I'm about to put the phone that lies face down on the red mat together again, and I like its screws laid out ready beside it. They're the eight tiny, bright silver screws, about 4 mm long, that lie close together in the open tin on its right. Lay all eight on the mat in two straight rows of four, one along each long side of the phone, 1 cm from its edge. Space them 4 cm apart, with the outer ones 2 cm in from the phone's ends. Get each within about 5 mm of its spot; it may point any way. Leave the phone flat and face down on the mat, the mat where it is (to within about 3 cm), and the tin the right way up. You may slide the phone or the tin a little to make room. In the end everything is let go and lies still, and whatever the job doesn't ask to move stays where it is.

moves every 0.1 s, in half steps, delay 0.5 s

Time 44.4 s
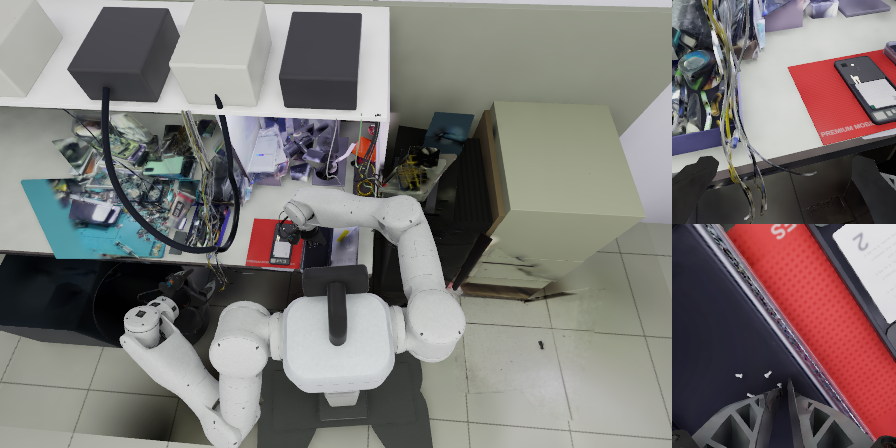C562 R470807394499600500426500567006e540713366 L393774355526558577594502467083e432758254

R502506499500500500508
R502494499
R502482499
R502472499
R499474498
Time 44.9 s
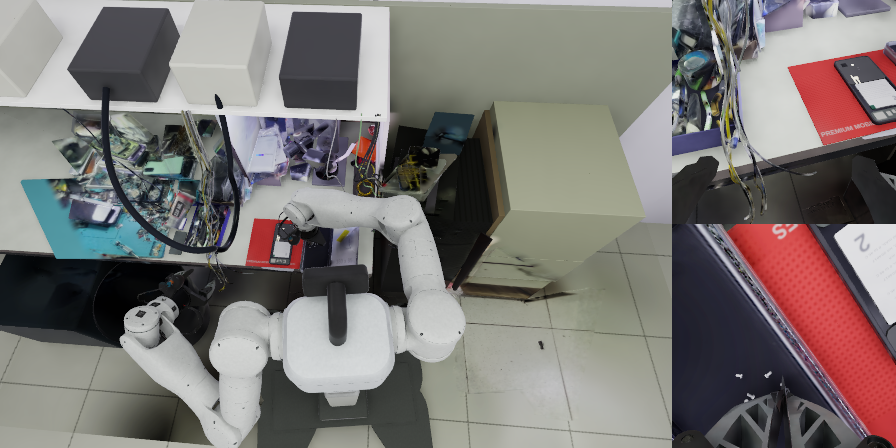C562 R470807394500600500425500567002e540712366 L393774355526558577594502467083e432758254

R499486498
R499496498
hold
hold
R497500502498504501500e495502499
R487500517498516501500e483506498
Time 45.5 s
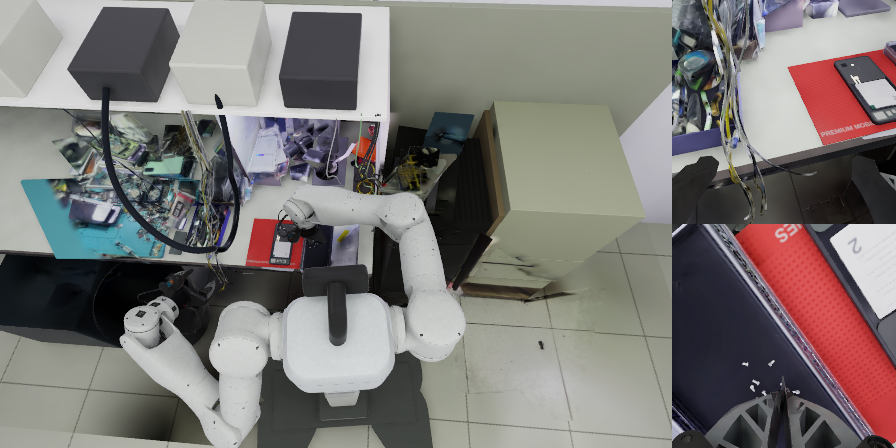C562 R471802394500600501425499566002e541711366 L393774355526558577594502467083e432758254

R474502536499530503500e466510494
R466504545499542505500e456514491
R465506551498550508500e451516487
R466506550497552506500e447516485
R473506546496550505500e446516483
R477504536497544506500e453514483
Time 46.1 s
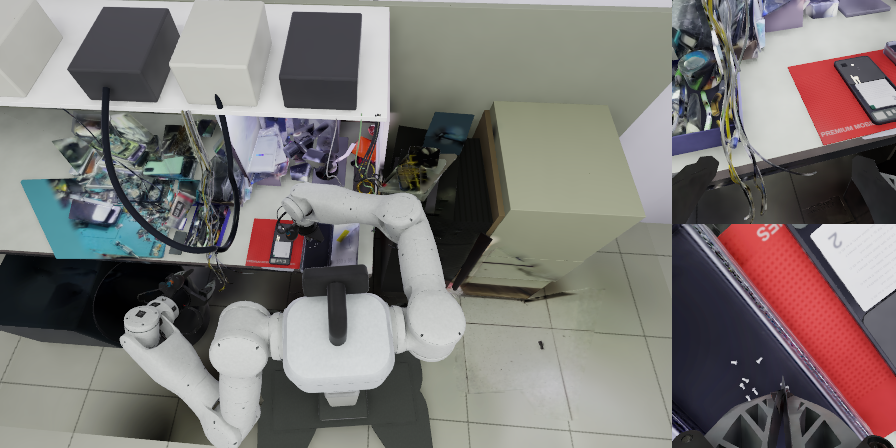C562 R468802397499600500433499574002e537711365 L393774355526558577594502467083e432758254

R487504529496536505500e466510485
R493504516497522502500e476506491
R498504504498510501500e491504496
hold
hold
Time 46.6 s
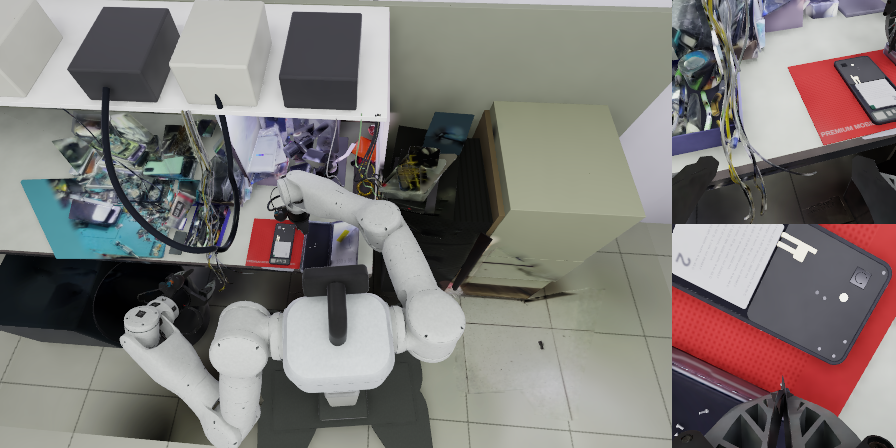C562 R460803409493600499472499596002e525714362 L393774355526558577594502467083e432758254

hold
hold
R499506498
R500510500
R500512500
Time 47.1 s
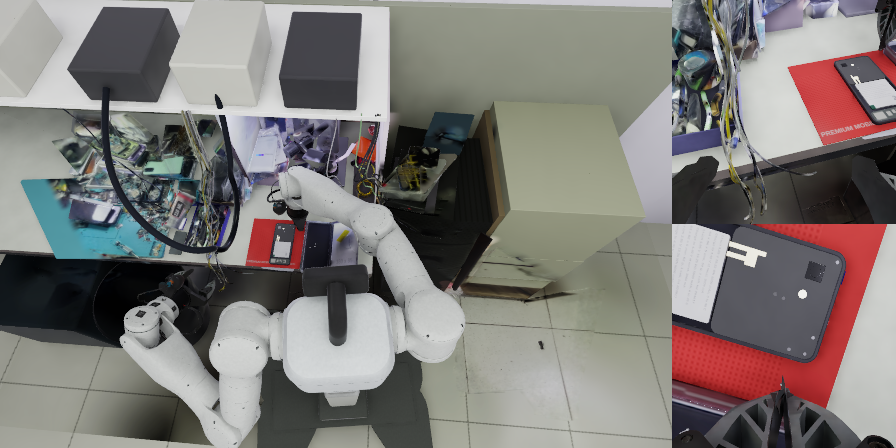C562 R459803411491600498481500598002e521716361 L393774355526558577594502467083e432758254

R500512500
R500510500
R501510502
R503510501
R503510501
R502508499
R501508502
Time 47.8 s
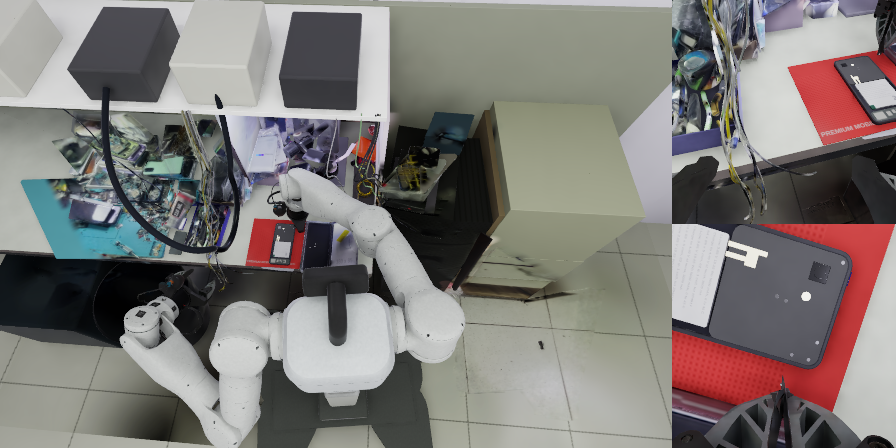C562 R459806410491600498482500598002e520717360 L393774355526558577594502467083e432758254

R501506502
R501506502
R503508501
R502510499
R501510502
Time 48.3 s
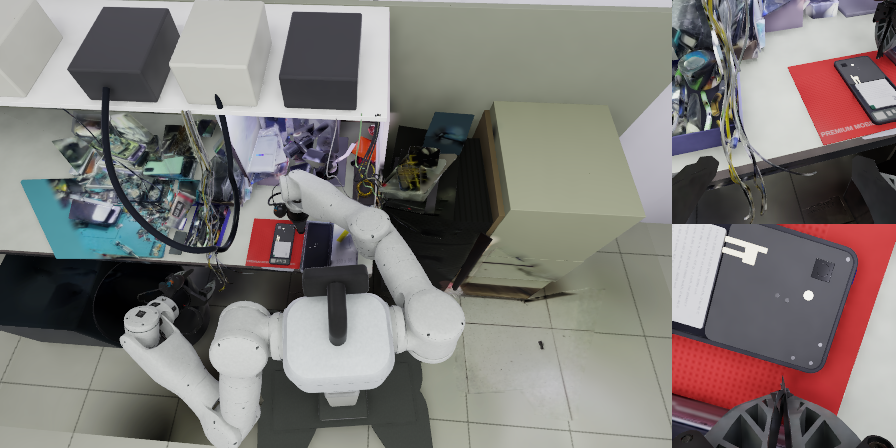C562 R459808410491600498482500598002e520718359 L393774355526558577594502467083e432758254

R501508502
R503504501
hold
hold
hold
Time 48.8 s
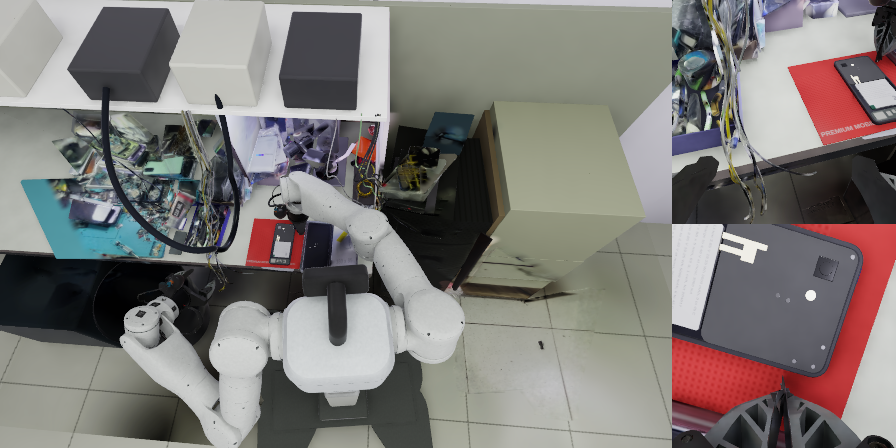C562 R459810410491600498481500598002e519719359 L393774355526558577594502467083e432758254

hold
R501502502502500499514
R501500502502500499508
R502492503
R502486499
R500476500
R497470499
R498466501
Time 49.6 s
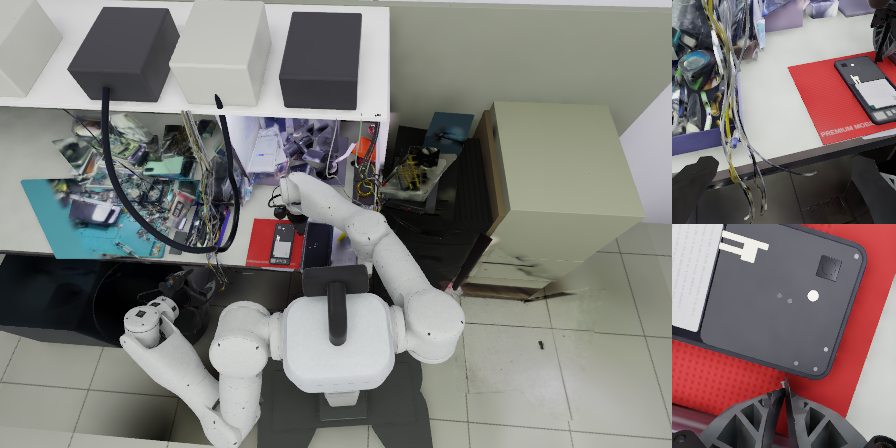C562 R459810411491600499482500598011e519719359 L393774355526558577594502467083e432758254

R498472501
R497484499
R497494499
R496498498
R497498499
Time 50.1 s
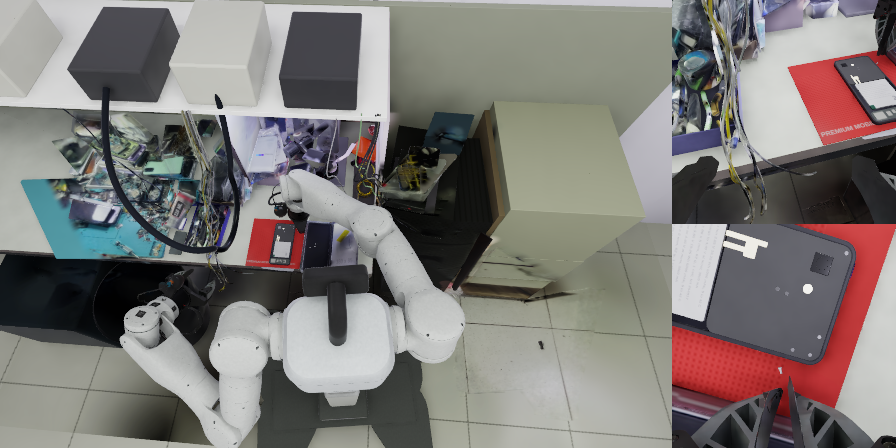C562 R460805411492600499482500598010e522717360 L393774355526558577594502467083e432758254

R497498499
R497496499
hold
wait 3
R496498500e497498499
R487494498502500503500e504492502
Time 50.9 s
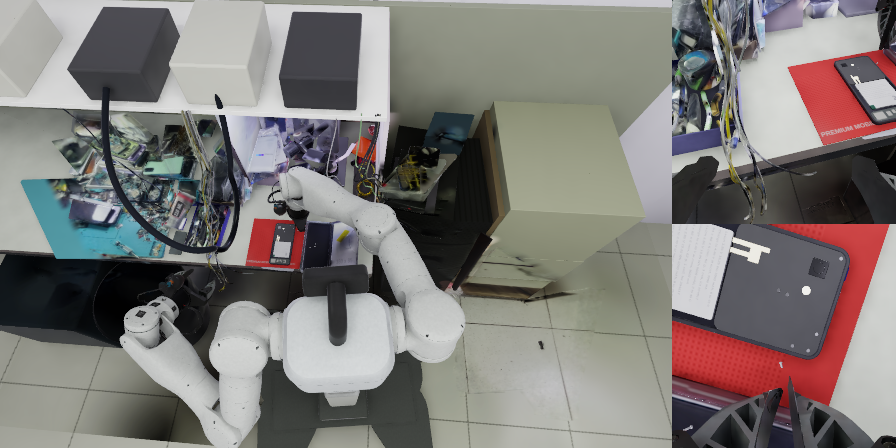C562 R460803410492600499481500598010e523715362 L393774355526558577594502467083e432758254

R483488494504500507500e514484508
R484486488505500504500e521476513
R491486480505502501500e521470513
R499490470504504500500e529464513
R520498463502506496500e531462514
R537506456500506493500e532460511
R552510454499506487500e531462510
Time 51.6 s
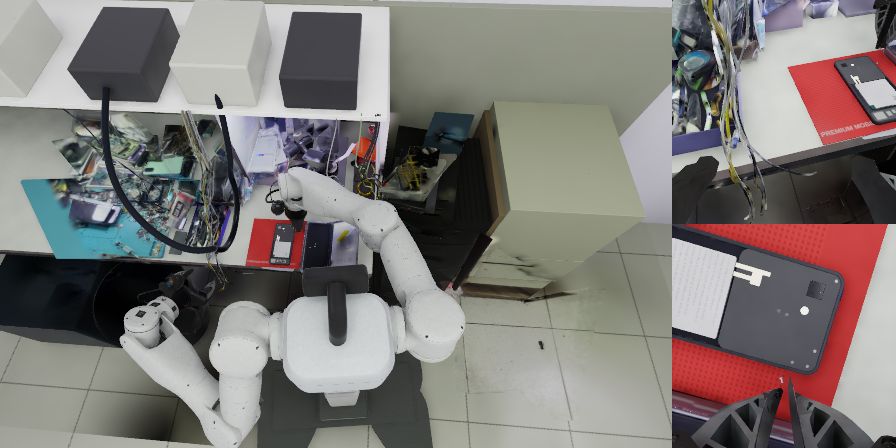C562 R456801409487599500483497598010e526712363 L393774355526558577594502467083e432758254

R561512453498508485500e525466507
R560512456496508486500e524470505
R555510468496504486500e518478503
R535506480499502491500e508486502
R515504494e503494501
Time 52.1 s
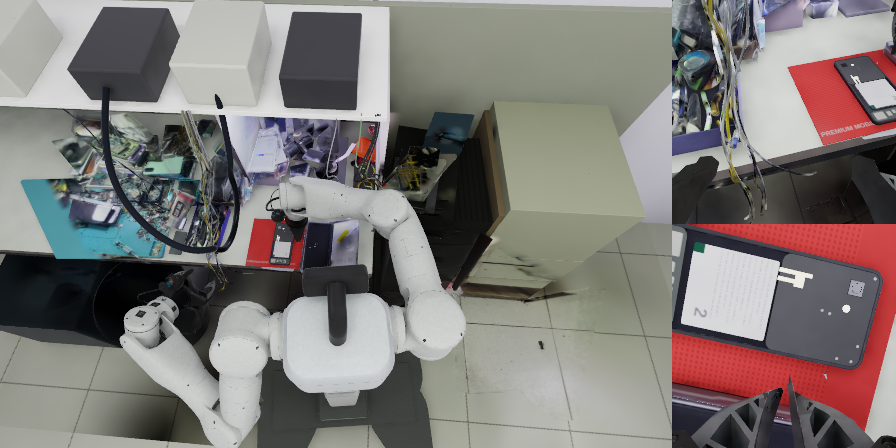C562 R461801399491600502490497599010e533703366 L393774355526558577594502467083e432758254

R504502500
hold
hold
hold
R500504500
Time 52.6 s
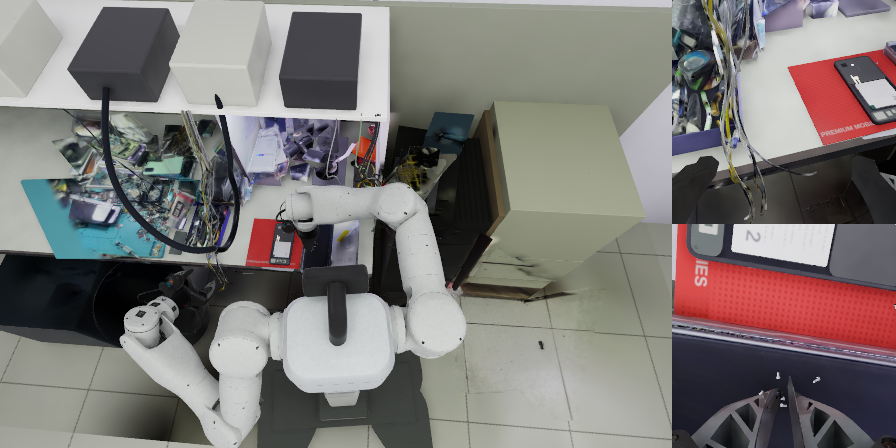C562 R471802391500600500495500600010e537698367 L393774355526558577594502467083e432758254

R500508500
R499510498
R497510499e479482496
R496508498e474476494
R502504508
R500506504
R498508501
R499510498e481486495
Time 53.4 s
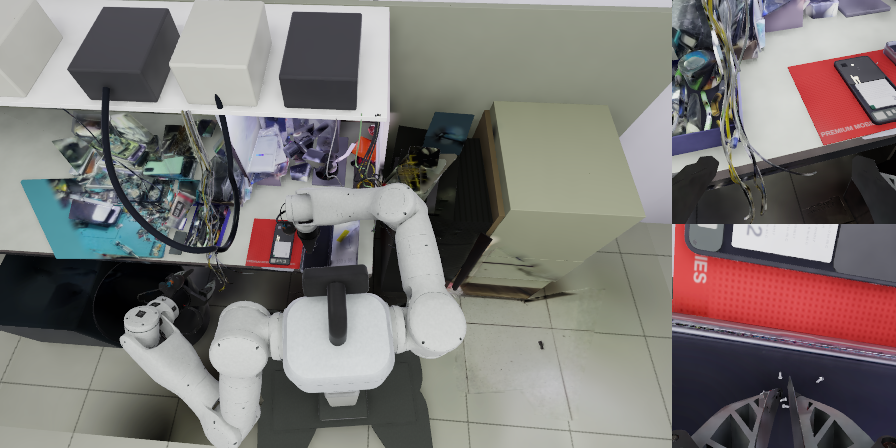C562 R471804390499600499495501600010e536698367 L393774355526558577594502467083e432758254

R500510500e475482493
R505506509
R504504507
hold
Re492494498
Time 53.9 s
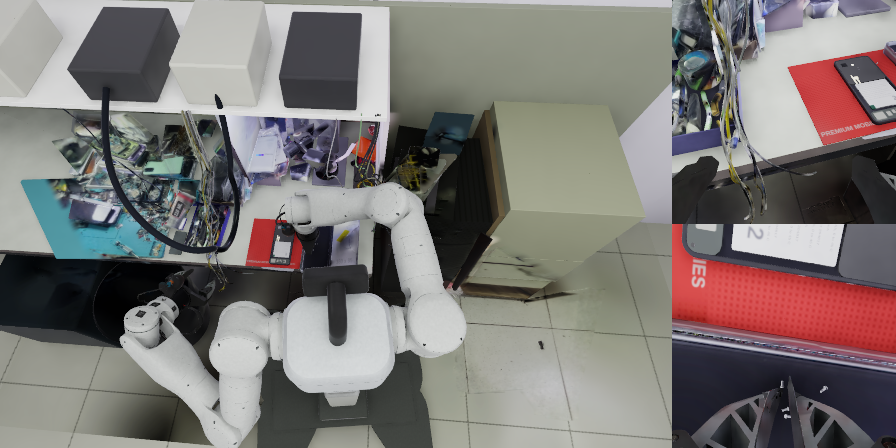C562 R470806390499600499495501600010e532696366 L393774355526558577594502467083e432758254

Re492494498
hold
hold
hold
R499502503500500500495
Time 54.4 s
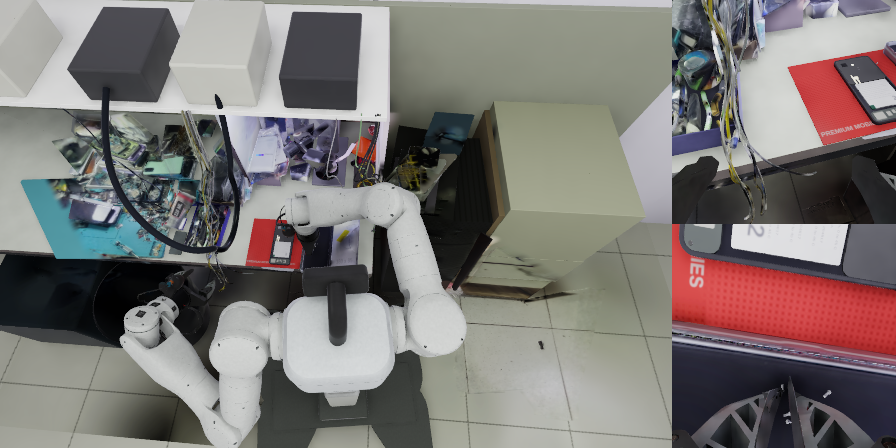C562 R471807391500600500495500600010e530694365 L393774355526558577594502467083e432758254

R499502503500500500495
R501502502500500500495
hold
hold
hold
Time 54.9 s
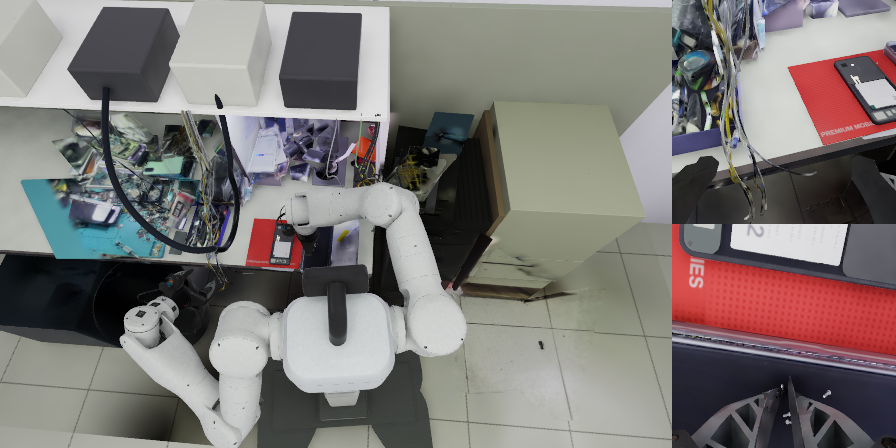C562 R471807391500600500495500600005e529693365 L393774355526558577594502467083e432758254

R500490500500500500508
R500478500
R500468500
R498478497
R498490497e490480494
R498496497e487484494
hold
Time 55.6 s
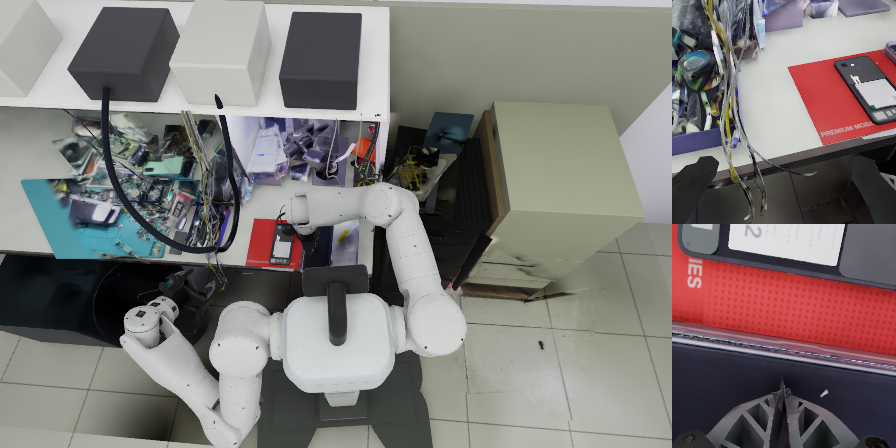C562 R471805391500600500495500600001e529692365 L393774355526558577594502467083e432758254

hold
hold
hold
hold
R491500505501504502500e495504499
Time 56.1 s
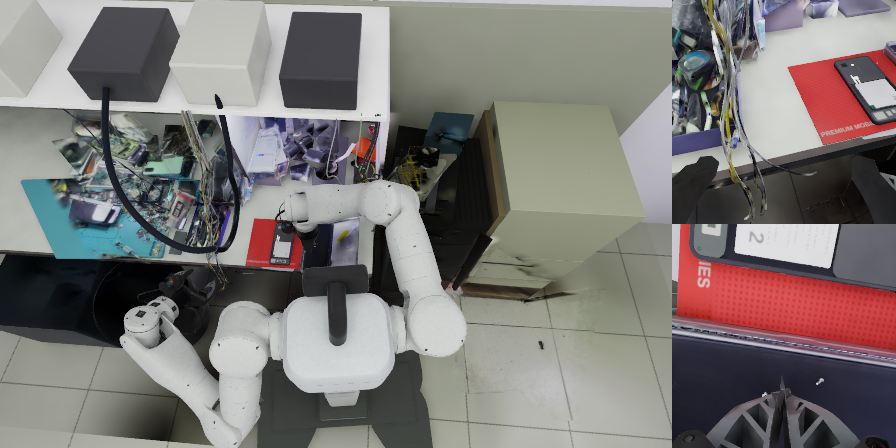C562 R471802391500600500495500600001e528689364 L393774355526558577594502467083e432758254

R473504521500516504500e485518497
R453506539502528508500e472532495
R441506546503532512500e468538493
R447506540502530511500e471538494
R466504529501520506500e481528495
R484502512500508504500e491512496
R496500505
R500500504
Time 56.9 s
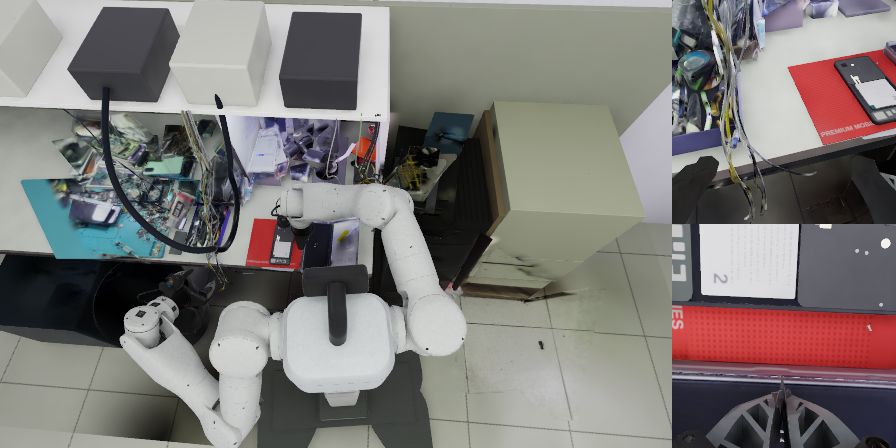C562 R462803397494600501512500599001e525692364 L393774355526558577594502467083e432758254

hold
hold
hold
hold
hold
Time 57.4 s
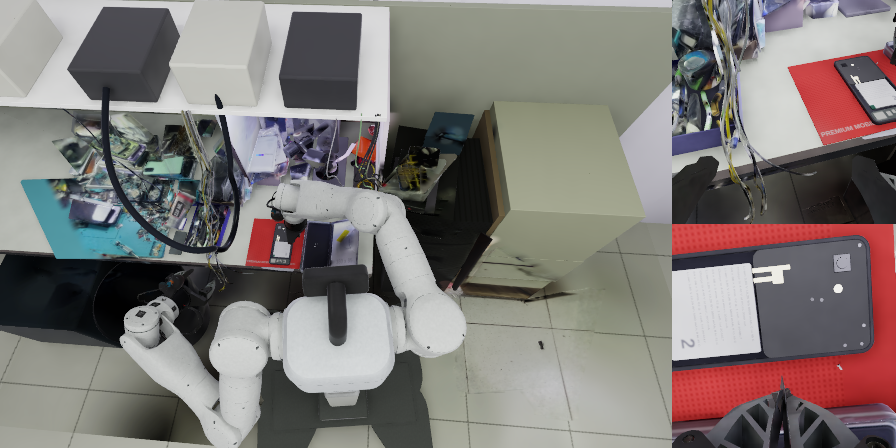C562 R458804400491600501520500598001e521696363 L393774355526558577594502467083e432758254

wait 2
R500506500
R500510500
R502514499
R502512499
R501512497
R501512497
R502510499
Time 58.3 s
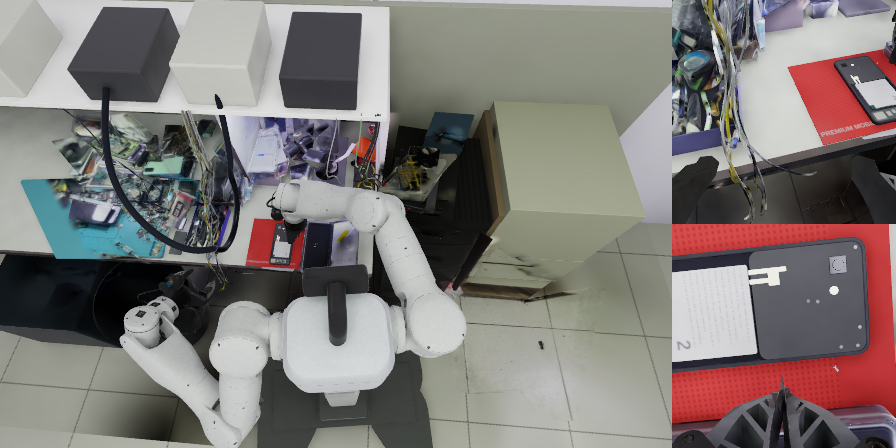C562 R458804400491600502521500598001e521697363 L393774355526558577594502467083e432758254

R502510499e491500496
R500510500e488500495
R504508502
R501504502
R501506497
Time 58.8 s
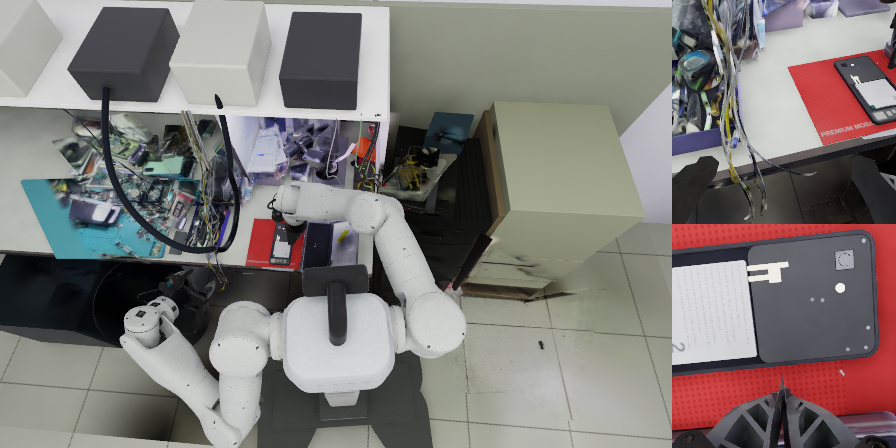C562 R458807400491600502521500598001e521698362 L393774355526558577594502467083e432758254

R501508497
R501510497
R500510500
R500510500
R502508499
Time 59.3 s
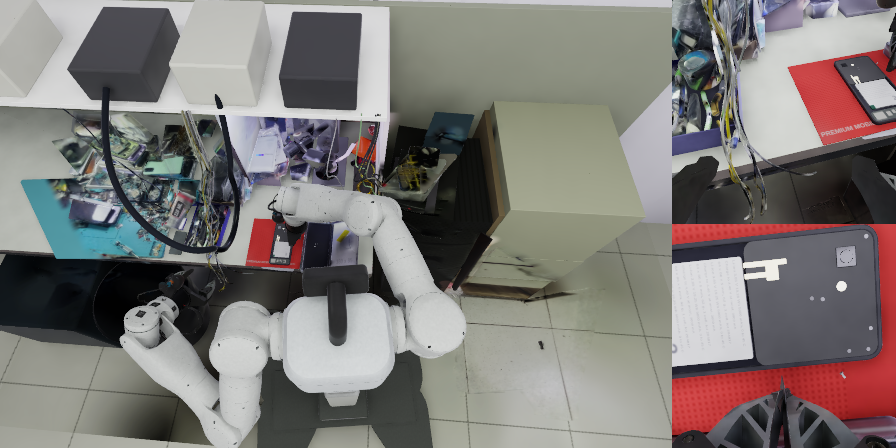C562 R458808400491600502520500598001e519699362 L393774355526558577594502467083e432758254

R501504497
hold
hold
R501502497499500498514
R501502497499500498509
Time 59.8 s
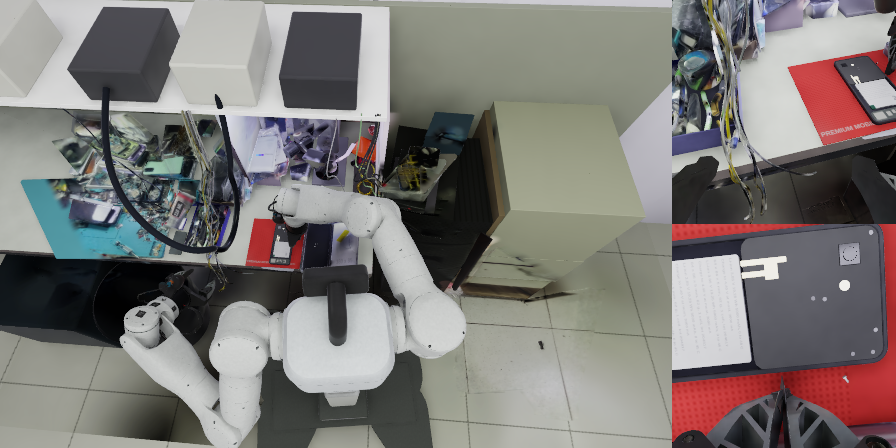C562 R458810400491600502521500598001e519700362 L393774355526558577594502467083e432758254

R502494499
R503486501
R503476501
R502470499
R502468499
R502474499
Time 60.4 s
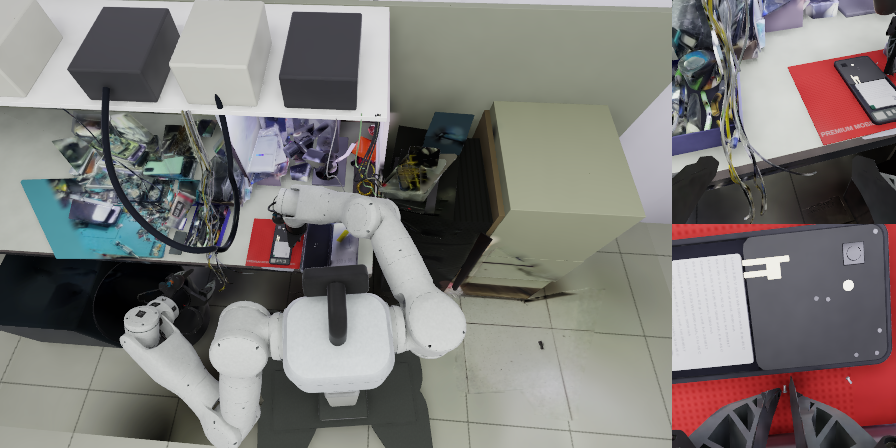C562 R458810400492600502520500598010e519699362 L393774355526558577594502467083e432758254

R501488497
hold
hold
hold
hold
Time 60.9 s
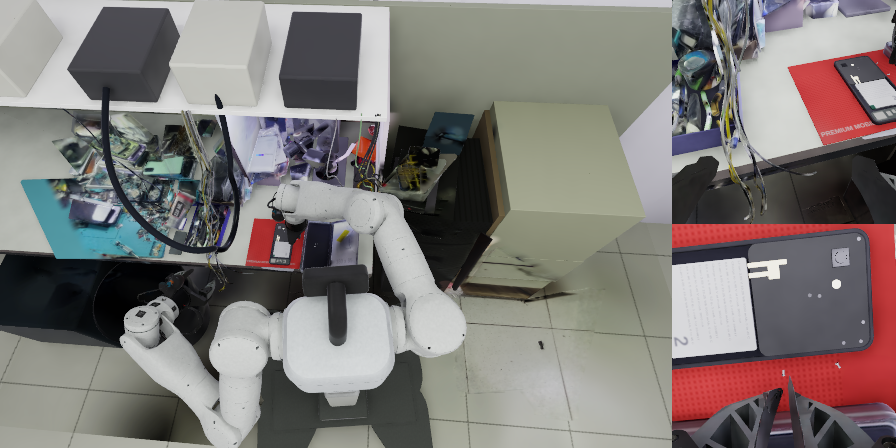C562 R459803400492600502521500598010e520695362 L393774355526558577594502467083e432758254

R508498493e505492501
R529498478500498496500e516474504
R557500462499498491500e525454504
R575500450498498489500e529444502
R579498452497500488500e530446499
R558496464498500492500e520464498
R526498485e508482498
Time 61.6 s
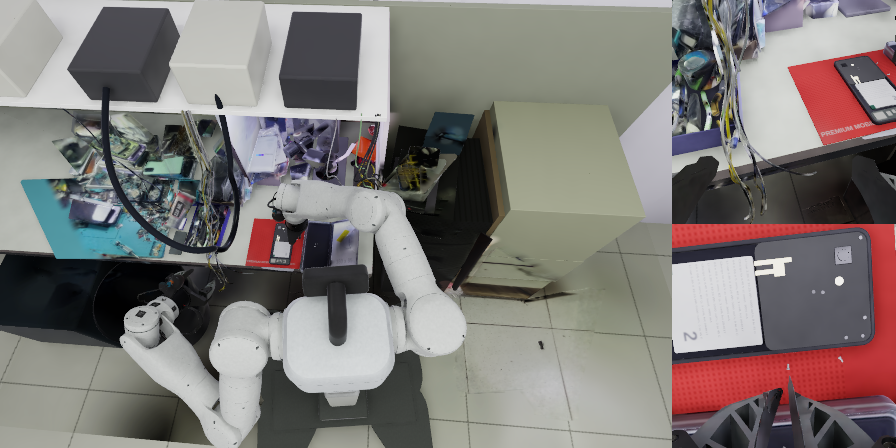C562 R461803398493600502520500598010e522692363 L393774355526558577594502467083e432758254

R508500498
hold
hold
hold
R497504499
